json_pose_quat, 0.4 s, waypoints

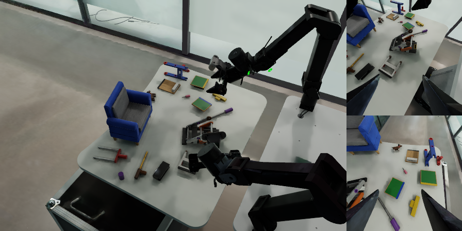R 390 -183 120, 74 16 -65, 20 -98 -2, 93. L 237 166 131, 43 -63 -65, -83 -56 0, 93. Camera 58 757 1024, 32 -58 -75, -88 -48 0
{"right": {"position": [0.390, -0.183, 0.120], "rotation": [0.051, -0.905, -0.088, -0.413], "gripper": 0.093}, "left": {"position": [0.237, 0.166, 0.131], "rotation": [0.197, 0.802, -0.423, 0.372], "gripper": 0.093}}

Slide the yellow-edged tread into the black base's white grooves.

{"right": {"position": [0.407, -0.250, 0.111], "rotation": [0.031, -0.924, -0.063, -0.375], "gripper": 0.094}, "left": {"gripper": 0.094}}
